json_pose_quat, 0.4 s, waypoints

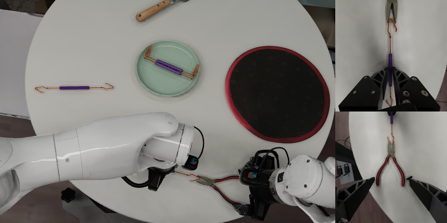R 268 -222 27, 10 32 -94, 96 -29 0, 87. L 328 -21 14, 0 1 -100, -96 27 0, 7. Camera 148 0 865, 36 -5 -93, -2 -100 5
{"right": {"position": [0.268, -0.222, 0.027], "rotation": [0.103, -0.793, -0.585, -0.136], "gripper": 0.087}, "left": {"position": [0.328, -0.021, 0.014], "rotation": [0.002, -0.604, 0.797, 0.002], "gripper": 0.007}}

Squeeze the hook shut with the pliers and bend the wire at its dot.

{"right": {"position": [0.267, -0.222, 0.015], "rotation": [0.102, -0.794, -0.584, -0.136], "gripper": 0.088}, "left": {"position": [0.328, -0.022, 0.014], "rotation": [0.002, -0.605, 0.796, 0.002], "gripper": 0.000}}
